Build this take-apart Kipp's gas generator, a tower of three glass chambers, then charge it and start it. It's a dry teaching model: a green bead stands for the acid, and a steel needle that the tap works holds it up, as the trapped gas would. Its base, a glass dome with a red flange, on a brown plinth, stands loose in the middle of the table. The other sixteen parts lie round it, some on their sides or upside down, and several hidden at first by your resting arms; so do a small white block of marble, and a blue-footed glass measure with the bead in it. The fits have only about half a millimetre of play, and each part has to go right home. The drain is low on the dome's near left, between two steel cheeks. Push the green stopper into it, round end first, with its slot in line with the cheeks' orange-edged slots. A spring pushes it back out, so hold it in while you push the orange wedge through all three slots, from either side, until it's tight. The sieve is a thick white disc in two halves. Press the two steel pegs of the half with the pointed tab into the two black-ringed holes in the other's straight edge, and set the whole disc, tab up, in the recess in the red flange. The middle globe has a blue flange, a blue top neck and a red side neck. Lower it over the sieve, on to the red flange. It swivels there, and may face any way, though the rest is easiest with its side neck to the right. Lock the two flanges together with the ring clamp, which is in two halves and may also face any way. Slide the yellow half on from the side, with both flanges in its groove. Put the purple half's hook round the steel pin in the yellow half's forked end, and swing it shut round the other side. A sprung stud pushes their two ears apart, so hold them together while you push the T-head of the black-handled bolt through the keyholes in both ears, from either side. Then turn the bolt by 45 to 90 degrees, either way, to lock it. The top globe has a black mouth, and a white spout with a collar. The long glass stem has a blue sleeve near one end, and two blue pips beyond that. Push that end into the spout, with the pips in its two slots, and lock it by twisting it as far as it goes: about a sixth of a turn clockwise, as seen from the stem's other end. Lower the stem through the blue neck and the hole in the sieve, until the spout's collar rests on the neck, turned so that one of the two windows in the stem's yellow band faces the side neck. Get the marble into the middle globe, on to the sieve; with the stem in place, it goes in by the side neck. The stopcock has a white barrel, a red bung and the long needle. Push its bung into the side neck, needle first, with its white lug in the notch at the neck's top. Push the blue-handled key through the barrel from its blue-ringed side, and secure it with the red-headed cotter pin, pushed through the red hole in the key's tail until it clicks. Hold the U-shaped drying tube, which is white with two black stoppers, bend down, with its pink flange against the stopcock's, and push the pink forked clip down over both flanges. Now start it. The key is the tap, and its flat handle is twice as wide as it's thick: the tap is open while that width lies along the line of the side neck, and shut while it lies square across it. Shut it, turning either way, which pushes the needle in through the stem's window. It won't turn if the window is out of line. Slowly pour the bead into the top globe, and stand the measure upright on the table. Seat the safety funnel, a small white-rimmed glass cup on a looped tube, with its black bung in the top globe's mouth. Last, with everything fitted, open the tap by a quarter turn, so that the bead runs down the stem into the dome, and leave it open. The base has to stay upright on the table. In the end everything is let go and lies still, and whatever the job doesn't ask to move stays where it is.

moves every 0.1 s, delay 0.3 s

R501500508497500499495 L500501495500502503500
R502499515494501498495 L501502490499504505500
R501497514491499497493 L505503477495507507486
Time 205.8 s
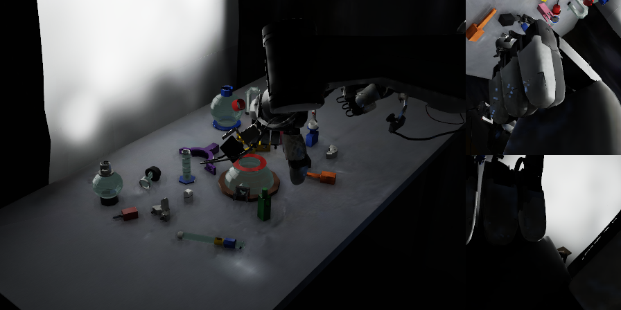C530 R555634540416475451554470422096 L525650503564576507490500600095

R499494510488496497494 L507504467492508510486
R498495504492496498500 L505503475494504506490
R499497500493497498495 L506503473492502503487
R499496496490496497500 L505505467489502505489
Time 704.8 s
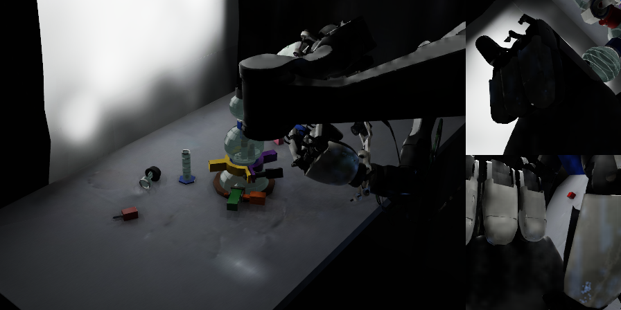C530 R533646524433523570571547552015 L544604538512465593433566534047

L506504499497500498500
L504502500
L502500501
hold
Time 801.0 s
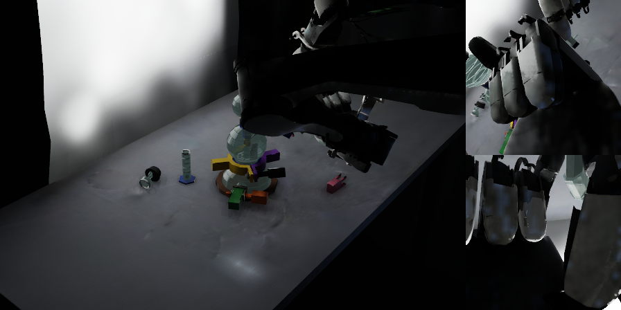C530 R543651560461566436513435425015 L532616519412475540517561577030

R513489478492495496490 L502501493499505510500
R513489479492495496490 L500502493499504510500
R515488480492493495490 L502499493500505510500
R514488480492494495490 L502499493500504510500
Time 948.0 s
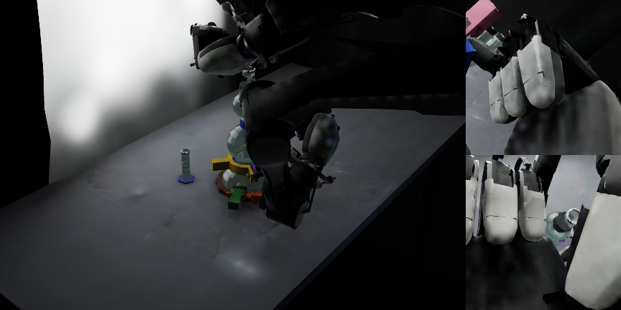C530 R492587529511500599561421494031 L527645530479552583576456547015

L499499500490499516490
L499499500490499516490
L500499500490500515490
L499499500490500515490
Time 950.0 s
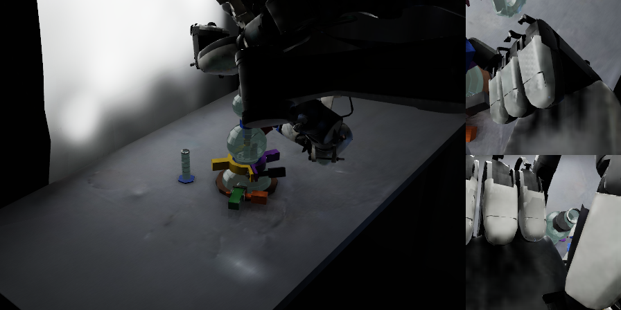C530 R492587529511500599561421494031 L528645531423541548561570538015

L502500501494500509490
L502500500498500503490
hold
hold
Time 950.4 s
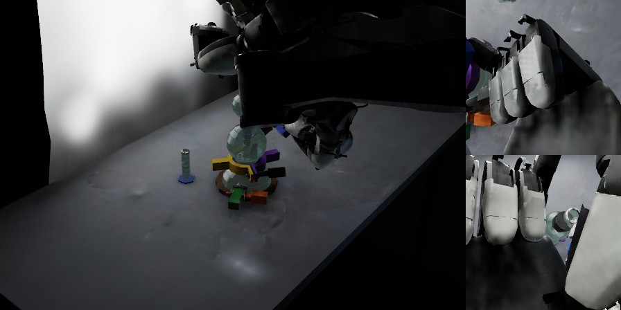C530 R492587529511500599561421494031 L528645531416531544546584529015

hold
hold
hold
hold
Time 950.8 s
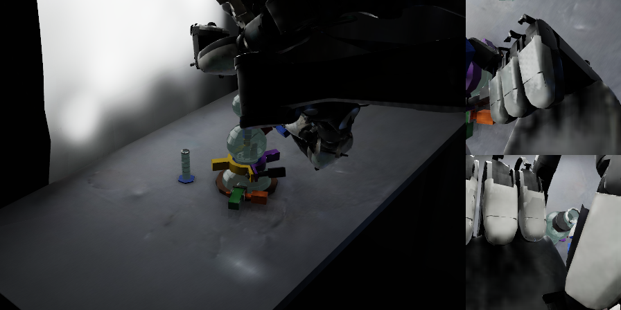C530 R492587529511500599561421494031 L528645531416531544546584529015

hold
hold
hold
hold
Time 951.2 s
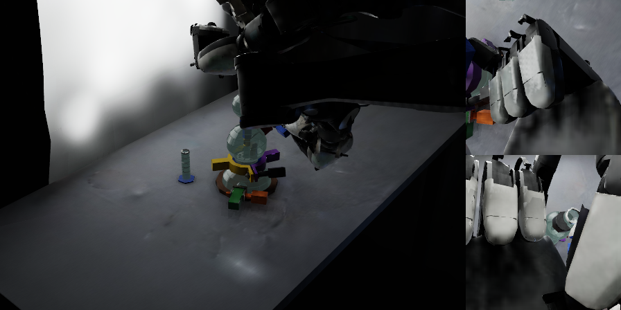C530 R492587529511500599561421494031 L528645531416531544546584529015

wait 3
L500500500500500500523
L500500500500500500523
L500500500500500500516
L500501500499500499511
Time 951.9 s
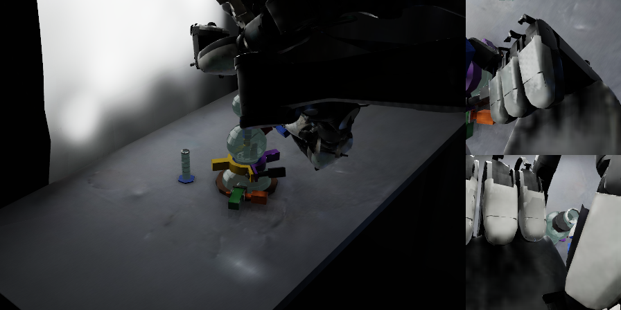C530 R492587529511500599561421494031 L528645531416531544546584529015

L500501500499500499508
L499499500500500500506
L500499501500500500505
L500500500500500500505
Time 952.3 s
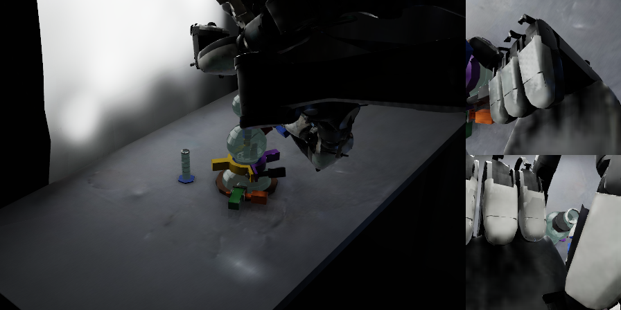C530 R492587529511500599561421494031 L529646531416532544547584528027

L500500500500500500505
L500501500500500500505
hold
L509498497
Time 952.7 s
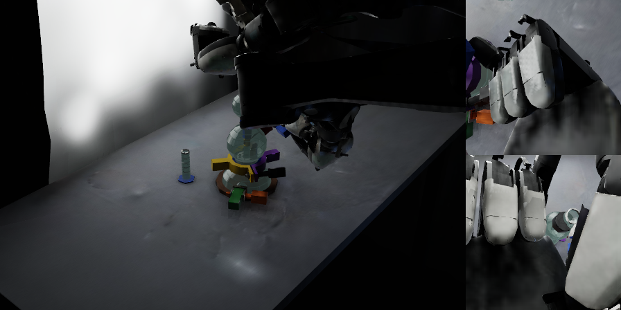C530 R492587529511500599561421494031 L528645531416531544546584529028

L514495495
L517495495
L517495497
L514496497
L512497497
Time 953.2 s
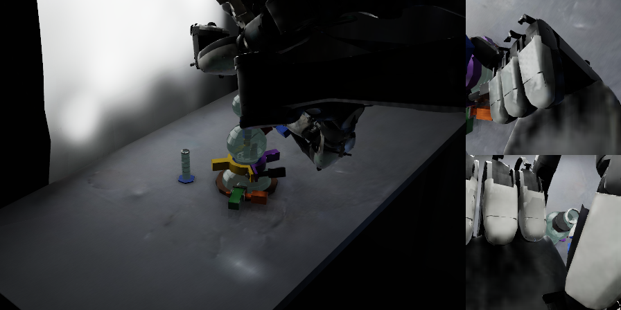C530 R492587529511500599561421494031 L531644530415531543545584529029

L511497498
L510497498
L509497498
L509496498
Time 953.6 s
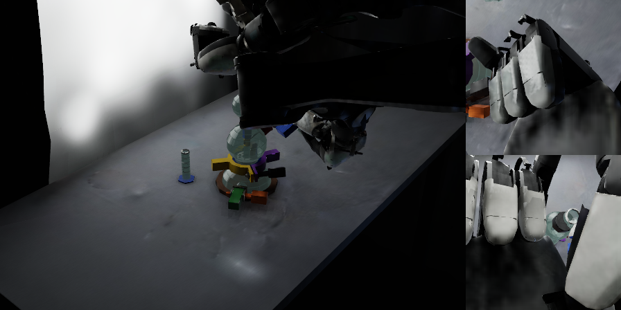C530 R492587529511500599561421494031 L535643529415531543546584529029

L508497499
L506498500
L503499500
hold
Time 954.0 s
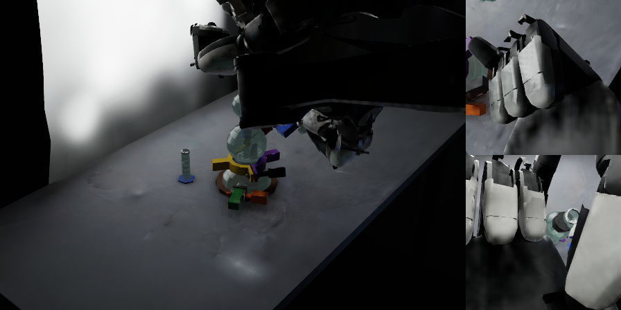C530 R492587529511500599561421494031 L537642528415531543546584529029

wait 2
R498499502500501503505 L499499489498498501507
R496499504499502507505 L498499478495496502507
R497500511497505510509 L491496469495495503516
R498503518496507510509 L485493466496494503515
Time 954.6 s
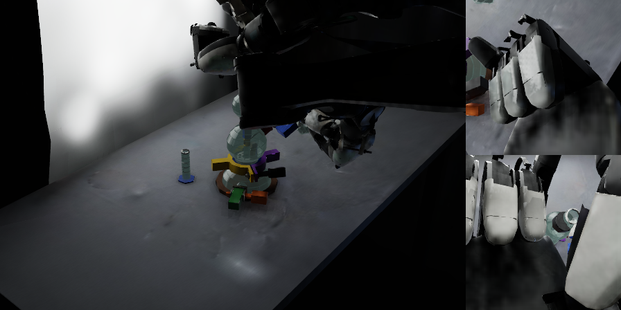C530 R493586530511500599562421493031 L538641527415531543545584529029

R498504521496507508508 L481493467496493504512
R500507527495508507512 L478494468497494503521
R503510534494509507511 L476496467497495502519
R505511534495509506509 L476498469497495502514
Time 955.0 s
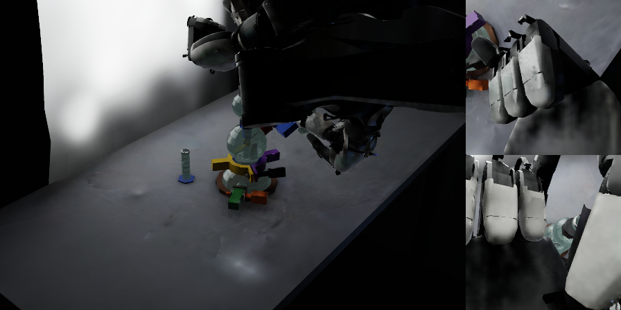C530 R492586533517507598571430492035 L534639516411530535540587527039

R507513535494509504511 L478501468496496501510
R509516536493509502509 L482503466495497499507
R510517538493510502508 L483504464494496499506
R507511527496507501506 L487502477496497500505
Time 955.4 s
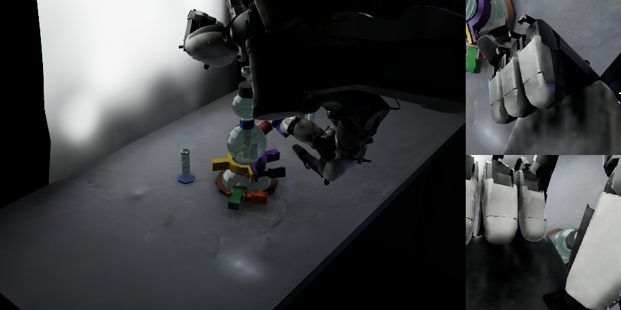C530 R493590544527516595576436489042 L527639505409530529538589525052

R509512526496507500509 L493500490499498501505
R512515529493508501508 L498499498
R514518533492509501507
R510512525495507500506
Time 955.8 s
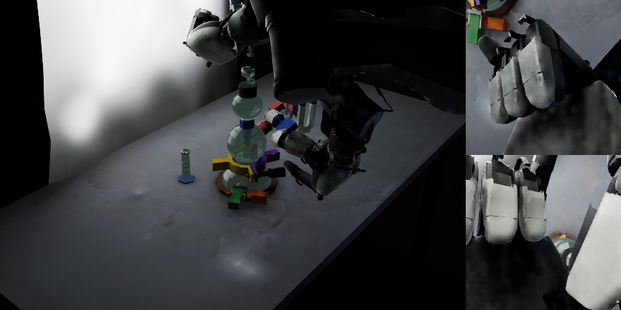C530 R496595555537524590576437486046 L522640496408532524537590522053

R512512526496507500508
R515516528494508500508
R518520532492509499507
R513513523495507499506
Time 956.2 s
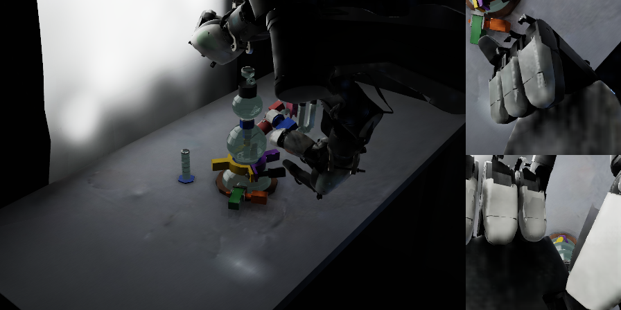C530 R501600565545532584575436484050 L522640496408532525537590522054

R515513524495508500508
R518516526493509500508
R521520529491509500507
R515513521494506500505
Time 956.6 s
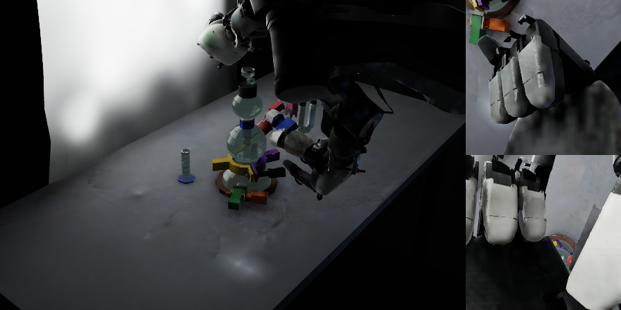C530 R506605573552538576573435482053 L522640496409532525537590522054

R517513523495507500508
R520517524493509500507
R523521526491510499506
R526521527490510499508
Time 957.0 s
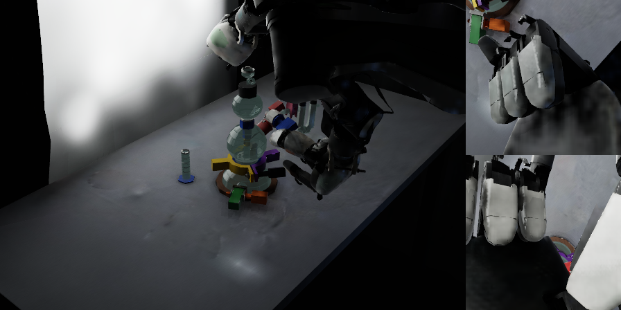C530 R512611581559545567572433482057 L522640496409532525538590522054

R529521528490511500508
R527519526491511500506
R528520523491511500508
R529521522490511500507
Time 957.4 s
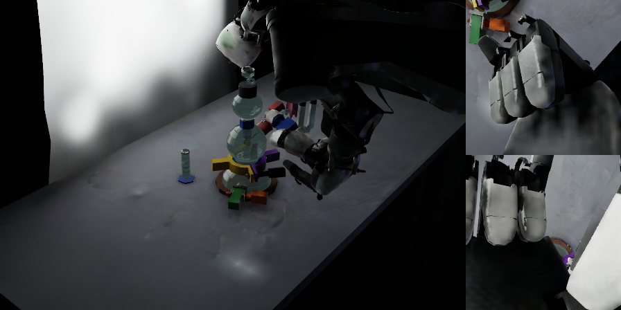C530 R520619588566553554569430483061 L522640496409532525538590522054

R526518519491510500506
R527518519490510501508
R529520517488511501507
R525517515491510501506
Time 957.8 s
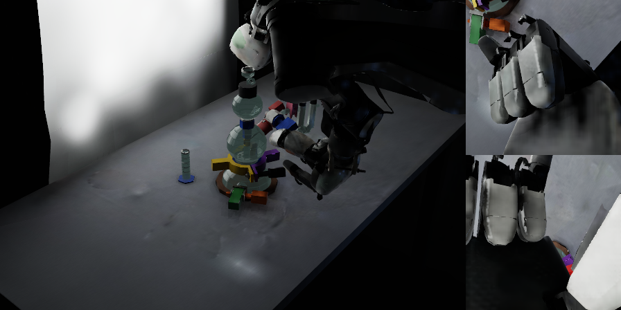C530 R529627595572558537567428484065 L522640496409532525538590522054

R527517515490510501508
R529520513488511502508
R522514509491509501506
R524513511491509502508
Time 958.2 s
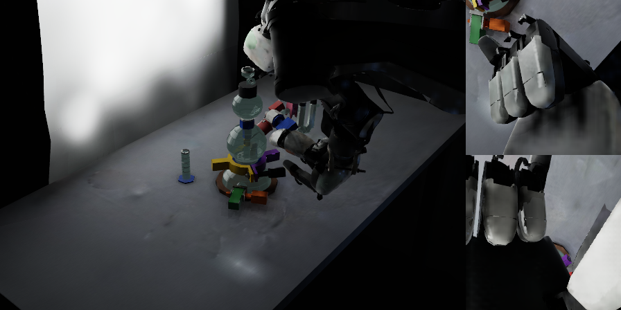C530 R538633599575564520566427486069 L522640496409532525537590522054

R526517509487510503507
R528519507485512504509
R529518508485513504508
R526516506485512506510
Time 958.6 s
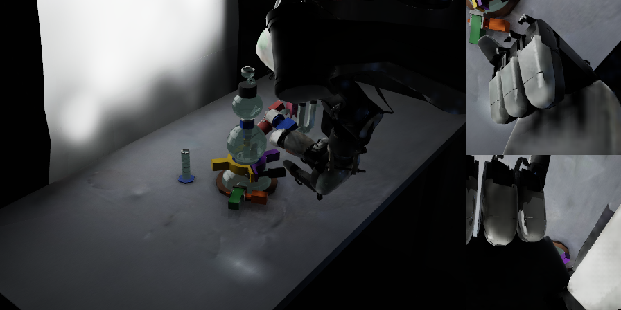C530 R546640600574568500567427491073 L522640496409532525537590522054

R522515504485512507509
R517513502486511508511
R513512501486511509509
R506511499486509510507
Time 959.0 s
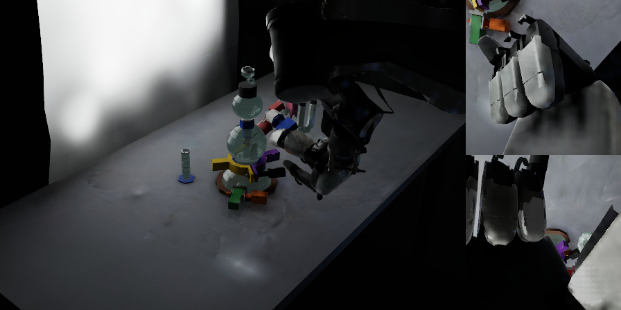C530 R554646600567570475572430497079 L522640496409532525537590522054

R501510499487509511506
R492509496488507513505
R485510494489506514500
R478511491491504513500
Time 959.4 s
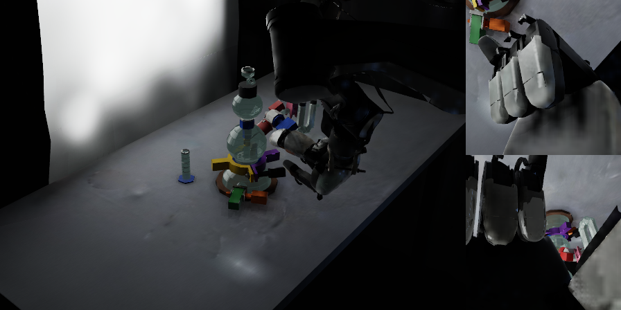C530 R556650599553571454581441501084 L522640496409532525537590522054

R473512489493502512500
R476511489495501509500
R474512486496500508500
R472514484497499508500
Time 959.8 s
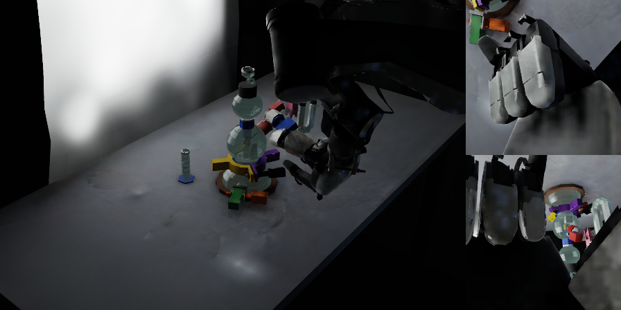C530 R548654596537573443591458504085 L522640496409532525537590522054

R471515483497498508500
R471517480498497507500
R472519478499497506500
R474518478499497505500
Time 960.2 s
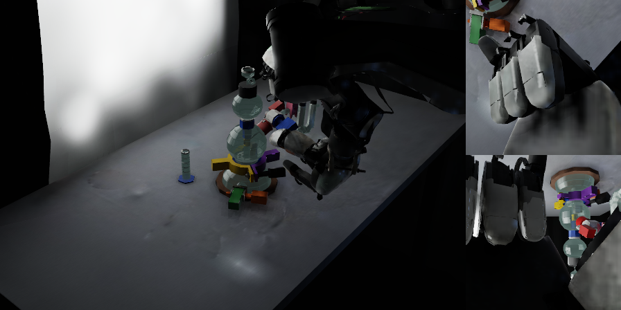C530 R538658590529575440595470508085 L522640496409532525537590522054

R482513484499498503500
R486511486500499502500
R488511488500499502500
R489510489500499502500
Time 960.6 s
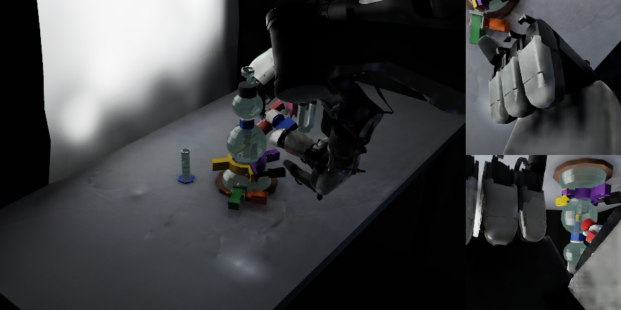C530 R528664583526576440597477512085 L522640496409532525537590522054

R491509490500499501500
R492507492500499501500
R493506493
R495505495500499501500
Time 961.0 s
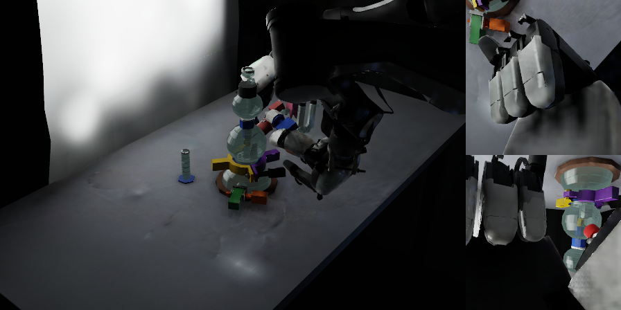C530 R524667579524577441597480513085 L522640496409532525537590522054

R495505496
R495505496
R495505495500499501500
R497503497
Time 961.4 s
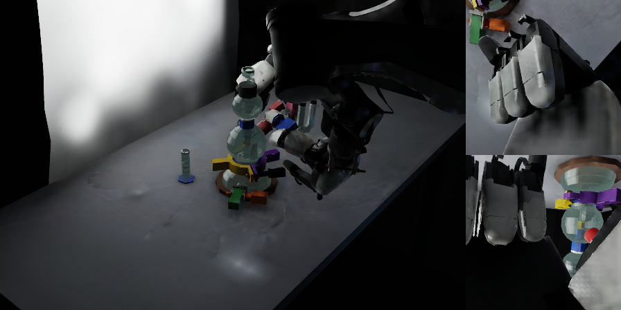C530 R522668577524577441597481515085 L522640496409532525537590522054

R499502499
hold
R501501502
hold
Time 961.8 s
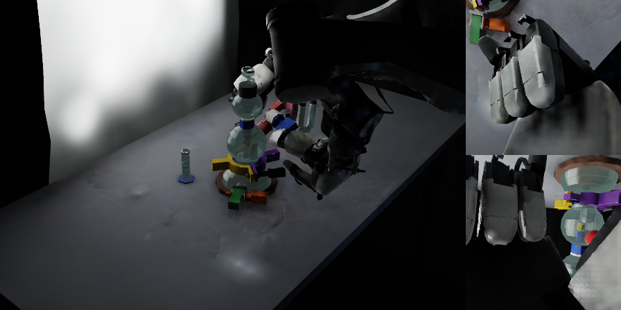C530 R520669575524577441597482516085 L522640496409532525537590522054

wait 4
R499489503499504499500
R498477507498507499500
R500459510495511501500
R502445514493515502500
R511442512492515504500
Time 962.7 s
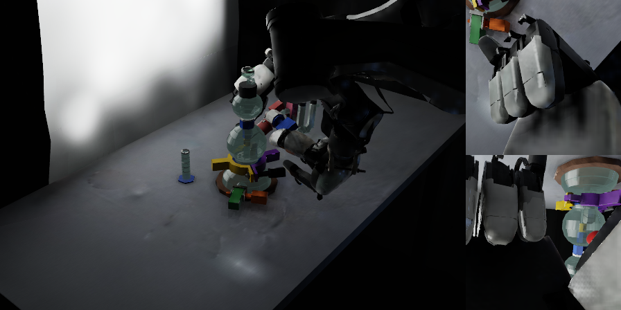C530 R521668575524575439597479513085 L522640496409532525537590522054

R517443509492514506500
R526448498490512506500
R531453490490510507500
R535460480490507507500
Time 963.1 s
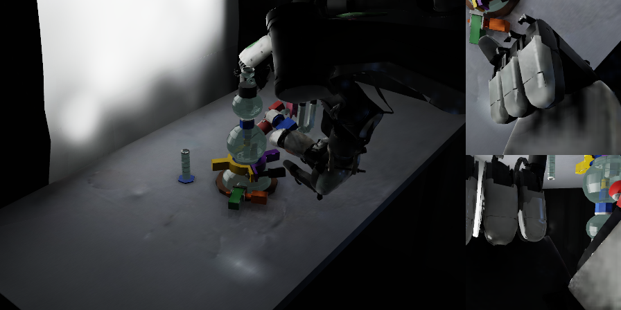C530 R523648577508567426598482495085 L522640496409532525537590522054

R537465473489506507500
R533474472491505506500
R529481473492504504500
R526484474493503503500
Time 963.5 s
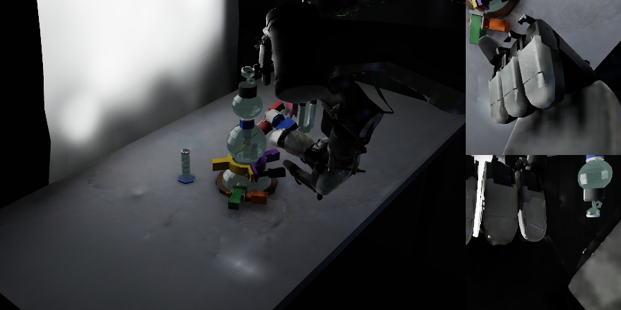C530 R534632568495554416598489487085 L522640496409532525537590522054

R523486472493502502500
R522487471493502502500
R521488470493503502500
R520489469492503501500
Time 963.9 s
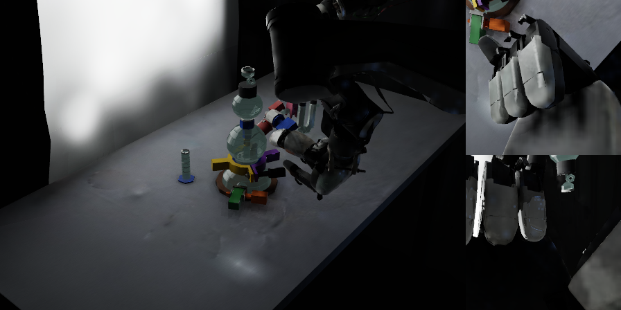C530 R543625557490545411598491484085 L522640496409532525537590522054

R520491468492503500500
R520491467492503500500
R513495480495502500500
R512496480494502498500
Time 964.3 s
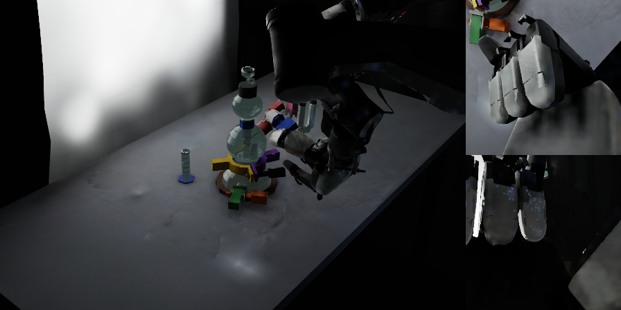C530 R550621545486535407598492482085 L522640496409532525537590522054

R513495474492504498500
R516494468492504498500
R517496464489504495500
R516498465489505494500
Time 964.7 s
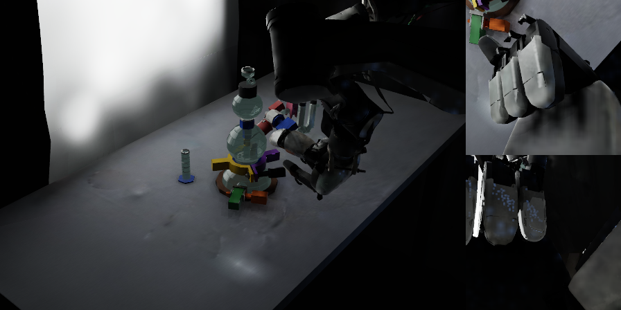C530 R554618536482526405597489478085 L522640496409532525537590522054

R513499471491505495500
R511501472490506493500
R510504473488508491500
R508509476488508489500
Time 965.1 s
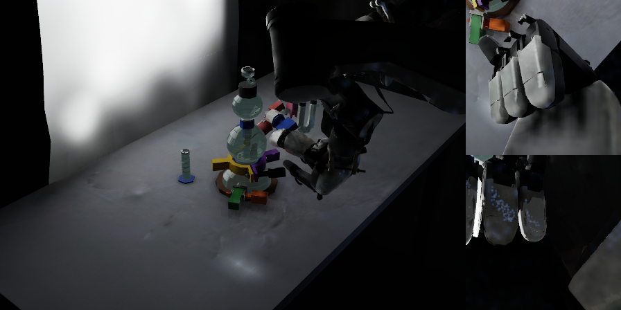C530 R560617522478513403595479476085 L522640496409532525537590522054

R506512480488509489500
R502516486490509488500
R500519490490509488500
R497522494490510487500
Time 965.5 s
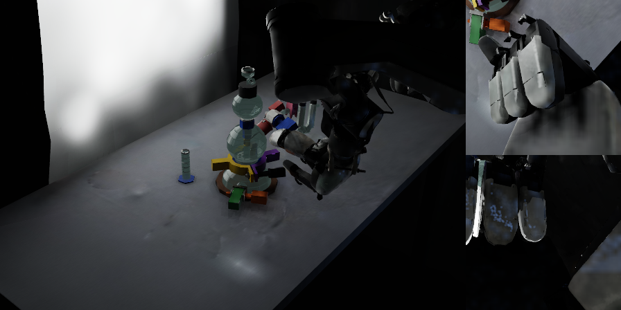C530 R563619514467500406587462469085 L522640496409532525537590522054

R495526497491510487500
R493530500492510487500
R492533503493510487500
R491536506493511487500
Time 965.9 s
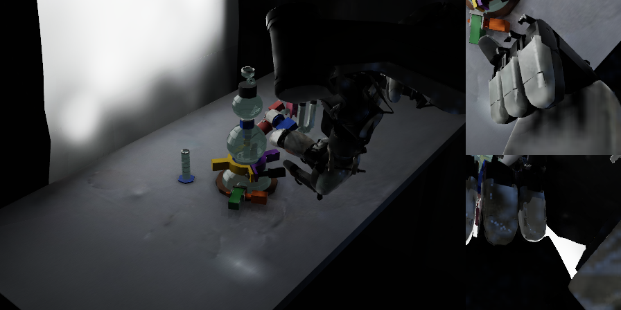C530 R562627511453494412575444464085 L522640496409532525537590522054

R490537506494511488500
R493528503497506491500
R494528502497506492500
R492530504495508492500
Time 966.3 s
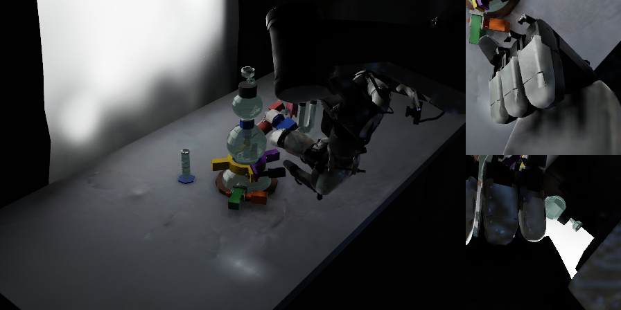C530 R558639514439495421558429460085 L522640496409532525537590522054

R493534505497507492500
R496521502499504495500
R497517500499503496500
R496516501498504496500
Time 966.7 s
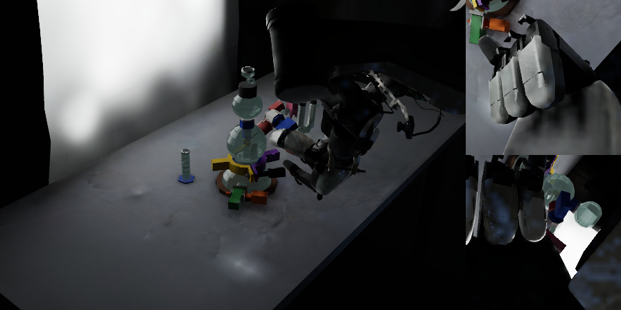C530 R555650516431498428546422458085 L522640496409532525537590522054

R496517502498504496500
R496515501499503497500
R497512501499502497500
R498510500499502498500
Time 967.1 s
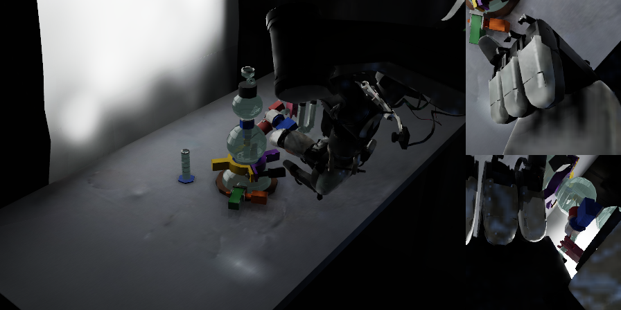C530 R554656517427501431539418458085 L522640496409532525537590522054

R498509501499502498500
R499509501500502498500
R498508501
R498507501500502499500
